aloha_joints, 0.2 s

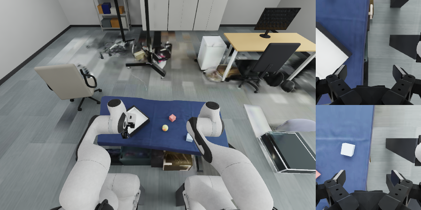R joints 0 -41 -1 -154 0 114 45, 328 -255 313, 0 0 -100, -100 1 0, 85. L joints 1 -41 0 -153 -1 113 45, 333 250 325, 1 -2 -100, -100 -3 -1, 85. Camera -94 12 1149, 64 2 -77, 3 -100 -1
[0.018, -0.717, -0.007, -2.671, -0.019, 1.967, 0.777, 1.00, -0.008, -0.709, -0.010, -2.694, -0.002, 1.982, 0.782, 1.00]

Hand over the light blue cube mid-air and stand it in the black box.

[0.018, -0.717, -0.007, -2.671, -0.019, 1.967, 0.777, 1.00, -0.011, -0.668, -0.008, -2.704, 0.000, 2.032, 0.794, 1.00]
